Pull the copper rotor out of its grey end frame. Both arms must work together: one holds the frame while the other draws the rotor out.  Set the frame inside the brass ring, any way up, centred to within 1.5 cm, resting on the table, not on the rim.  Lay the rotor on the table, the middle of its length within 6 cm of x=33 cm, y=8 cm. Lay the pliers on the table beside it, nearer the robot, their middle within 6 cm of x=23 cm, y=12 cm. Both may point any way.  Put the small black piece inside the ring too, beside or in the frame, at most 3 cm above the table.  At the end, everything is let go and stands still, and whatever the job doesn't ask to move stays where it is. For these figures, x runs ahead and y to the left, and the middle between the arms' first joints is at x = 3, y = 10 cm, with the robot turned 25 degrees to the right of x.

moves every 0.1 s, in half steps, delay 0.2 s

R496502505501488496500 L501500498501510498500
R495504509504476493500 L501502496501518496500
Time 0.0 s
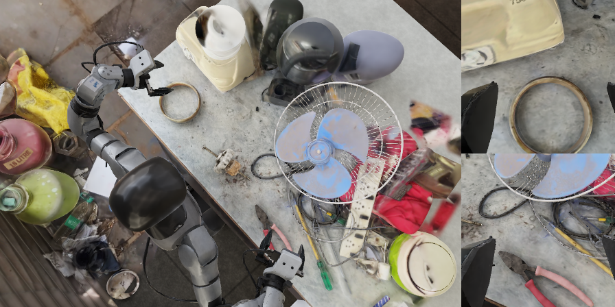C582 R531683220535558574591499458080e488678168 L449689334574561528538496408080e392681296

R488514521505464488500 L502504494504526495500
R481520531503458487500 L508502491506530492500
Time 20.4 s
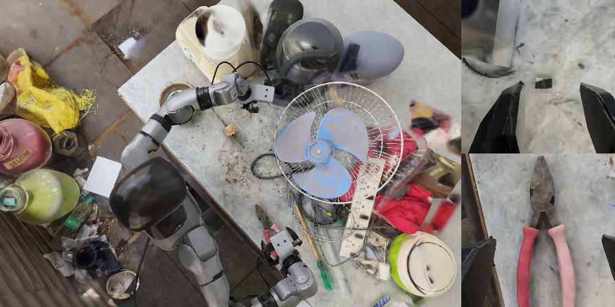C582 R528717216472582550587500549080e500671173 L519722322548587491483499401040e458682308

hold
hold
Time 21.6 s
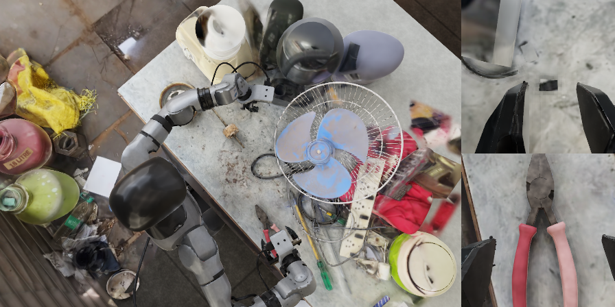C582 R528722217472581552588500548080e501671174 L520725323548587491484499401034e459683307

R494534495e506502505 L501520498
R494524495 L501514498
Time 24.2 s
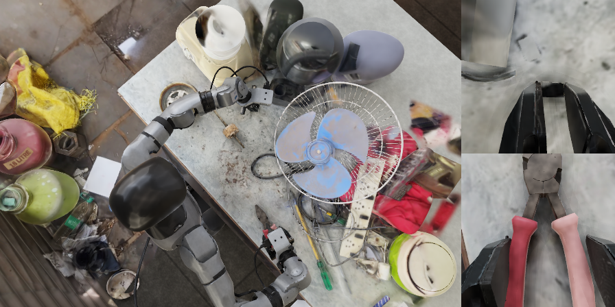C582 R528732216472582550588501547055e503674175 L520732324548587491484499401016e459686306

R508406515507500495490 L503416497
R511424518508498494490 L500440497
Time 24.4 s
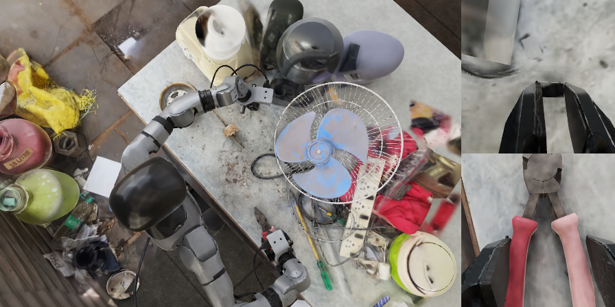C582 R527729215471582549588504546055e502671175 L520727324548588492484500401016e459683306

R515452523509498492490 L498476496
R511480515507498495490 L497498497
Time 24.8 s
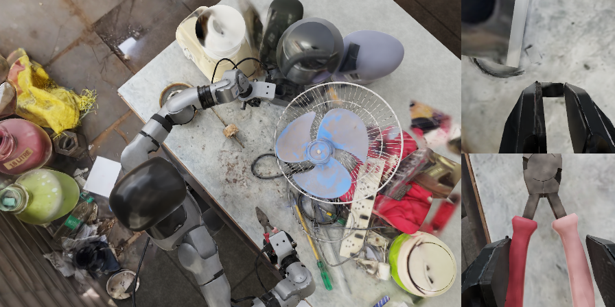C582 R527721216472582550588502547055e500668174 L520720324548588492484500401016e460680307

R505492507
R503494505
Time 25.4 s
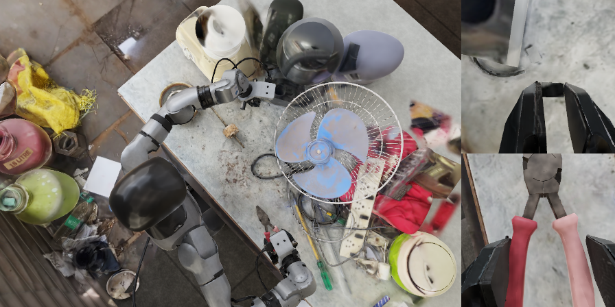C582 R528719217472581551588501547055e501668174 L520720324548587492484499401016e459680307

hold
R492496512510494506490 L482490500502502504490
R485492527521488512490 L464482499504504511490
R470498545521486515490 L446484496504506514490
R455508553514486514490 L440488494503508515490
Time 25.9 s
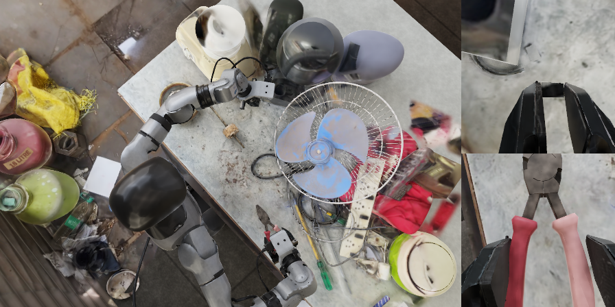C582 R528718219470579554587499549055e501668175 L518719324547588492484499401016e458679308

R446512564511486515490 L436492492504508514490
R445510568507488511490e520486520 L434498488503508515490
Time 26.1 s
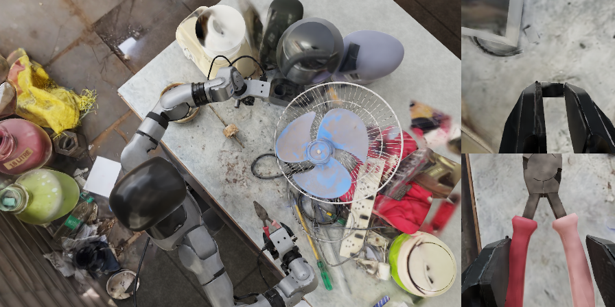C582 R524718224463573557584499555055e503669176 L512716325543590493482501402016e454678311

R443512564502490510490e522482521 L433500493501506514490
R440514562501492508490 L436500492501506514490
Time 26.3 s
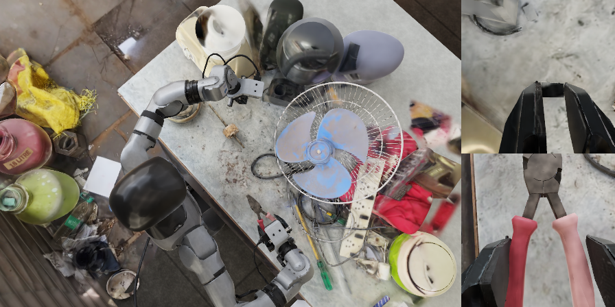C582 R520718231459570558581499558055e505668178 L506716325538592493481501402016e449677313

R457512545502496507490 L454502495499504510490
R455514541499496507490 L454504492499504510490
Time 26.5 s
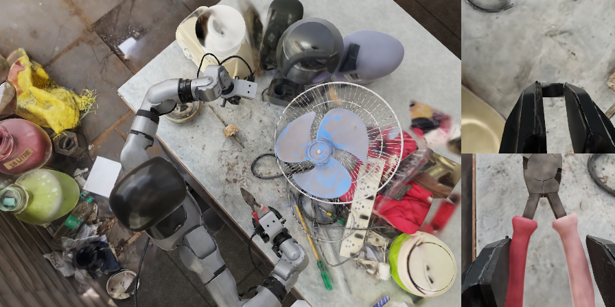C582 R517719235457570557580500561055e507666179 L501716324536593493479500402016e446676314

R450516544495496506490 L446504496501504511490
R436516553493492505490 L435502500502504513490
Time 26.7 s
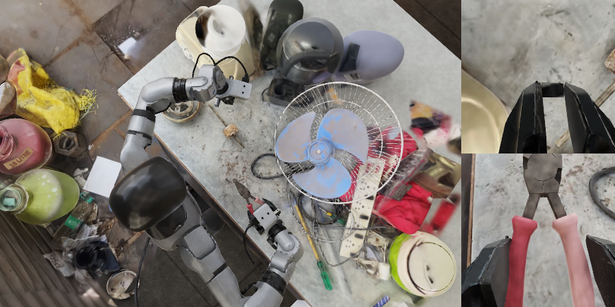C582 R514719240455569557578499562055e508666181 L497716324533594493478500402016e443676315

R447520531492496506490 L454504495501504508490
R447524528490496505490 L454506495499504510490
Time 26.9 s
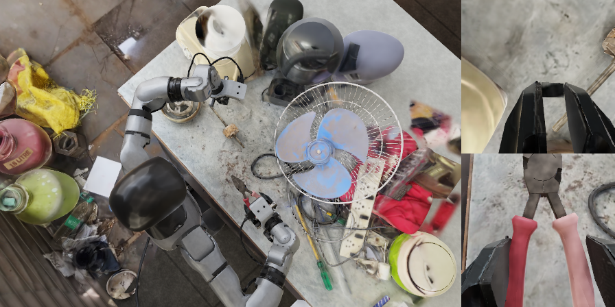C582 R510718246454568557577498564055e510668182 L492716324529595493477500403016e439675315

R448520537490494502490 L448506500501502511490
R439514553493492499490 L435504502502502513490
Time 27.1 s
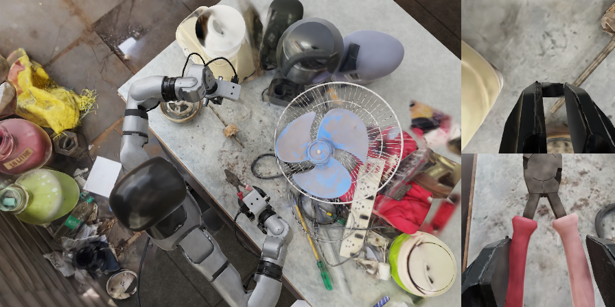C582 R505720249453569555576501565055e512672183 L486716324526596493476500403016e435674316

R451520529489494501490 L454504498501502508490
R453520528488496498490 L456508499501504508490
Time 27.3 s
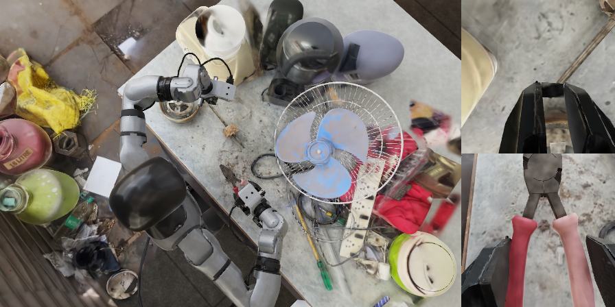C582 R501719255452568555575499566055e513675185 L482716324523597494476500403016e432673316

R449516538490494497490 L449512501501502511490
R438512552493492496490 L438512505502502513490
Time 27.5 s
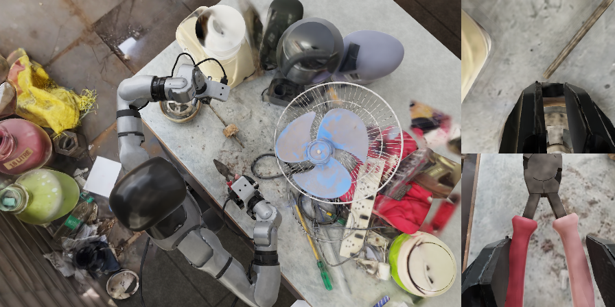C582 R497720258451570552574501567055e517680190 L477716324520598494475500403016e428672315

R451516529490494499490 L456510502501502508490
R454518526490496497490 L470514501501502508490
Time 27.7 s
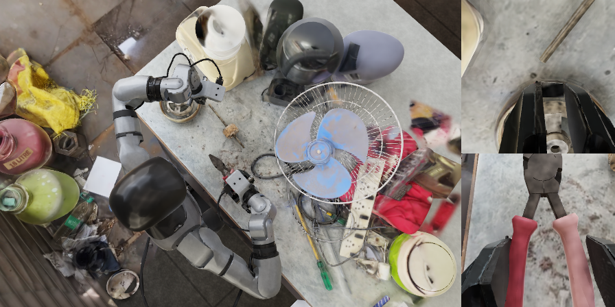C582 R493720263451570552572499569055e518683194 L472717325517598495475500403016e425672315

R452514538490494494490 L475520502501500508490
R436506553494490495490 L469526505502498510490
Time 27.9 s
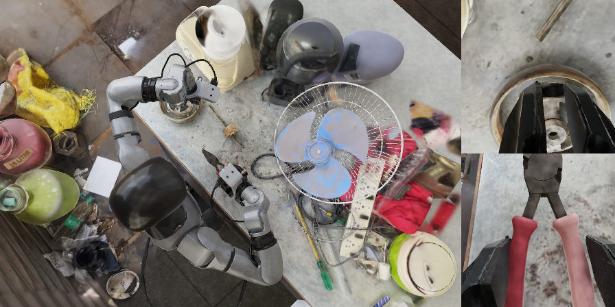C582 R489721266450571550572501570055e521687201 L469718325515599496474500403016e423671315

R460514532490494494490 L476520506503498505490
R462516533491496492490 L490516505e494496498
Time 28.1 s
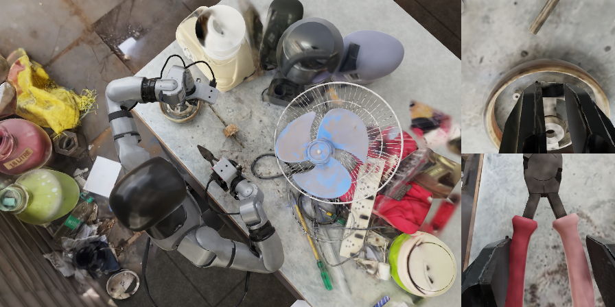C582 R484720271450572548570501572055e522689209 L466720324512599495474498404016e422671314

R458514543492496488490 L499516504e500496500
R445510553493492489490 L499520502
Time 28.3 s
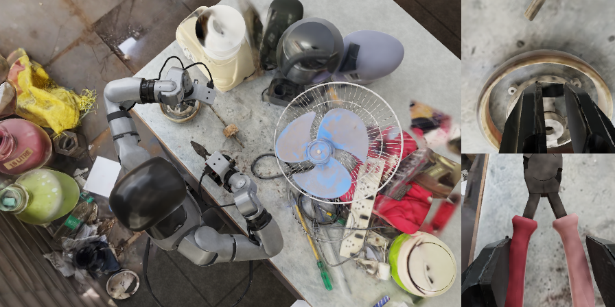C582 R480721274450574545569503572055e521692218 L464721325510599496474499404016e421672314

R465514536491494489490 L497518503
R475522529492496488490e486486554 L498516506
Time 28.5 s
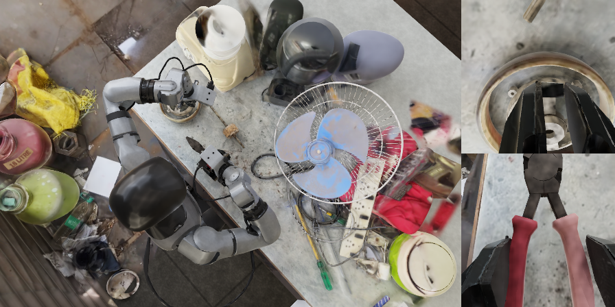C582 R474722280450576542567502574055e519694228 L464723324510599496472499404016e420671314

R479526524495496488490e491482542 L500516506
R475526523495494490490 L502516504
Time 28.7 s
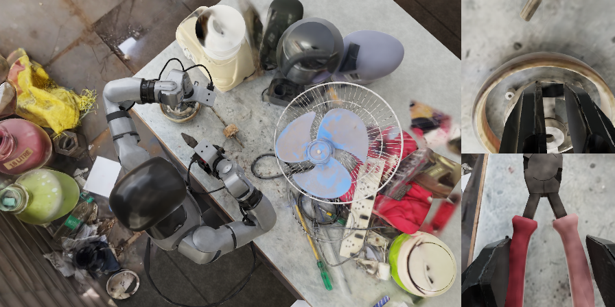C582 R473723282453579540567503574055e518693233 L464724324510599496473499404016e420672314

R476522519498494493490 L505514504
R484512515502494494490 L503508505
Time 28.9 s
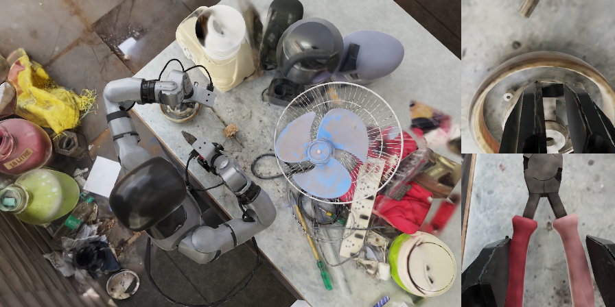C582 R471726284454581537566503575055e517692236 L464726324509600496473498404016e420672314

R491510511505496494490 L502508504
R495510509505496494490e505488504 L502508504
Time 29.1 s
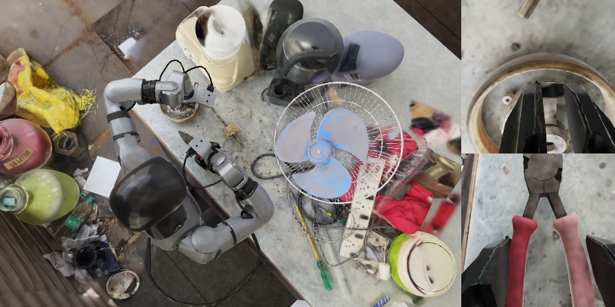C582 R469728285454581535566504575055e516692238 L464727324509599496473498404016e420673314

R495512506505496497490e506488502 L502510504
R493512505 L503510505
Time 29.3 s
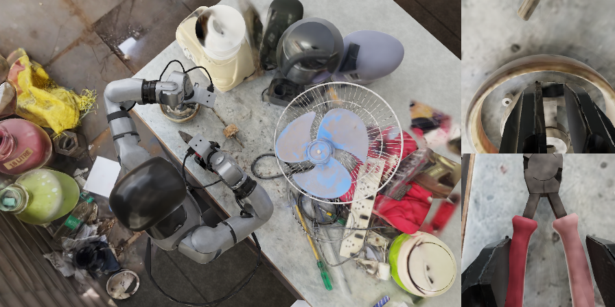C582 R469729285455582536566503575055e516692238 L464727324509599496473498404016e420673314

R492514504 L505510504
R493514505 L502510504
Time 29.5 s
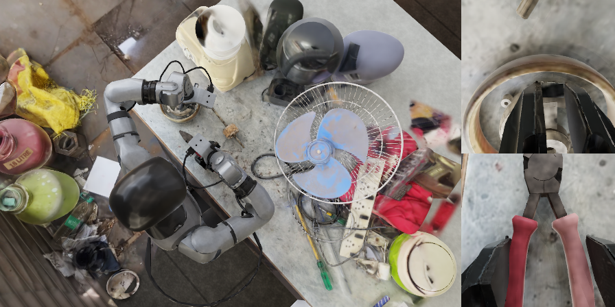C582 R469730285455582536566503575055e516691238 L464728324509599496473498404016e420673314

R496508505 L502506504
R496502505 L502504504
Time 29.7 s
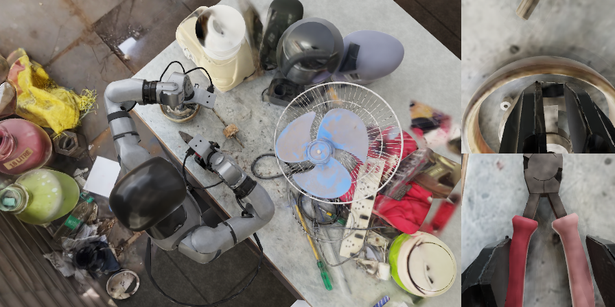C582 R469731285455582536566503575055e516691238 L464729324509599496473498404016e420674314

R497500503 L503502505
R497500503 L502502504
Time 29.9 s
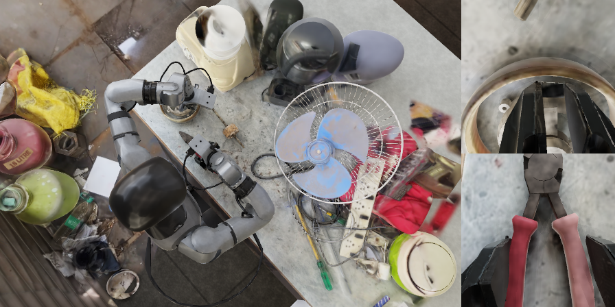C582 R469732285455581536566503576055e516692238 L464729324509599496473498404016e420674314

R497498503 L502502504
R496498502 L502500504
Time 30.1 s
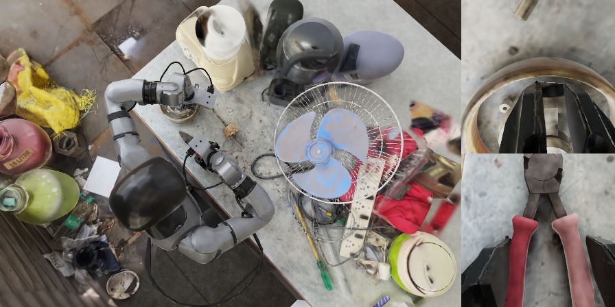C582 R469732285455581537565502576055e516692238 L464729324509599496473498404016e420674314

R496498502 L502500504
hold
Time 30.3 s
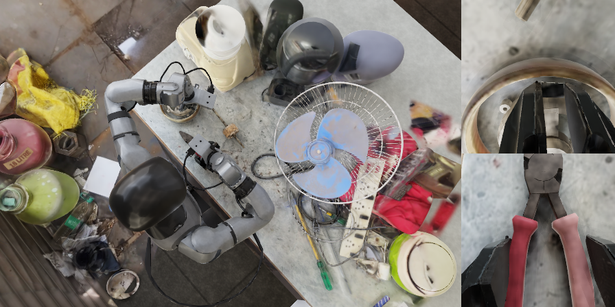C582 R469732286455581537565502576055e516692238 L464729324510599496473498404016e420674314

hold
hold
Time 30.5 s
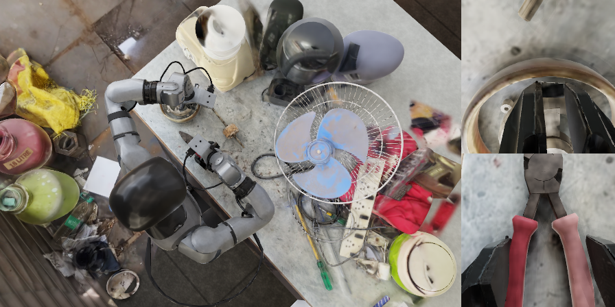C582 R469732286455581537565501576055e516692238 L464729325510599496474499404016e420674314

hold
R500498500500500500520 L500500500500500500514
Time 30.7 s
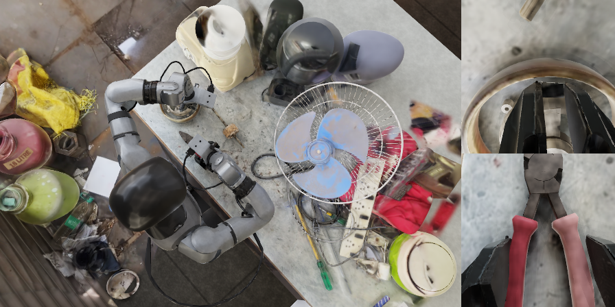C582 R469732286455582537565501576055e516692238 L464729325510599496474499403016e420674314

R500500500500500500520 L500500500500500500509
R500500500500500500514 L500500500500500500505
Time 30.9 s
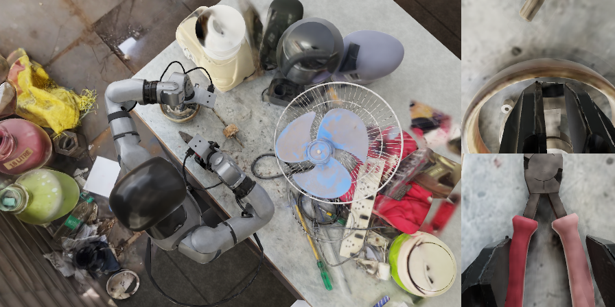C582 R469732286455581537564501576060e516691238 L464729325510599496474499403018e420674314

hold
hold
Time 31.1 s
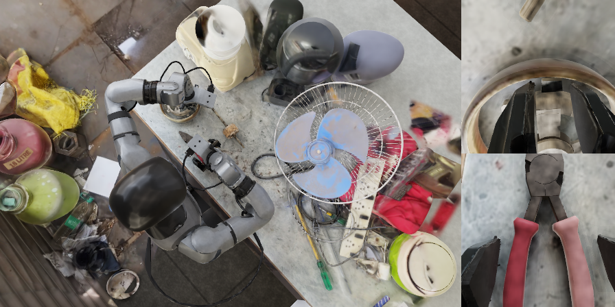C582 R468731286455581537564500577074e516691238 L464729325510599496474499403025e420674314

hold
hold
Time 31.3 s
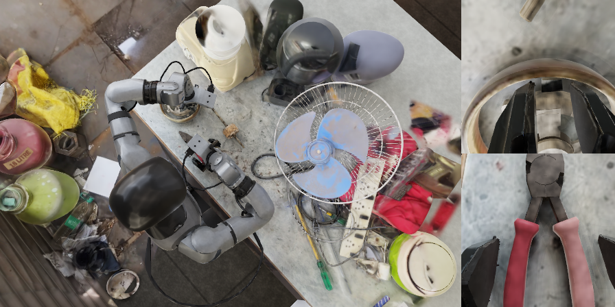C582 R468731286455581537564500577074e516691238 L464729325510599496474499403025e420674314

R505482497500500503500 L500480500
R509462492503500505500 L500460500
R513436488510500513500 L499434502498500493500
R513420485514500520500 L493422499496498486500
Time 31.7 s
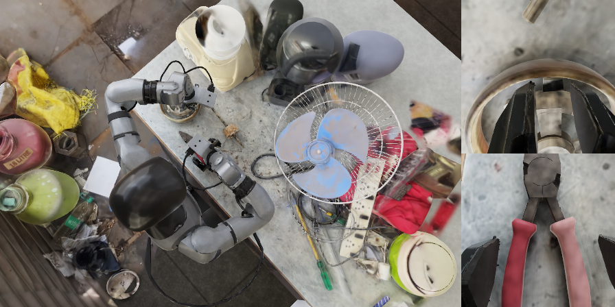C582 R469730286455581538564500576074e517691237 L465727325511599496474499403025e420673314

R510410485520500525500 L494416498493500478517
R509412484521498528500 L498414496491502471517
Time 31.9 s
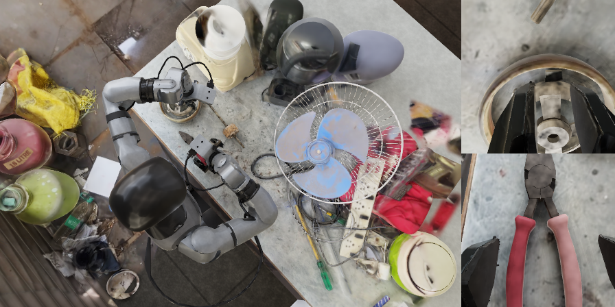C582 R471723285452577542565500576074e519688234 L464719326515599496475500403025e418670313

R507424485518498526500 L502428494489502472519
R503434490517498523500 L505440494492502475511
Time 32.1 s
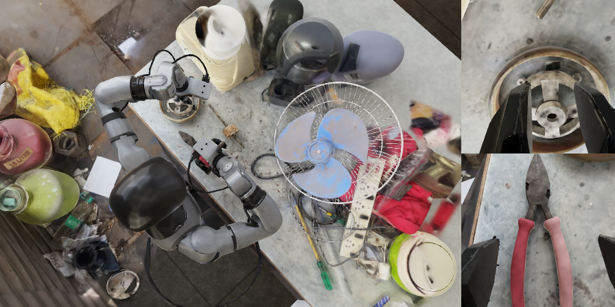C582 R472717284447572545565500576074e521687230 L464713326520598495475500403035e416668312

R500462494510498513500 L505466494495502485506
R500484497505498507500 L502484494496502492500
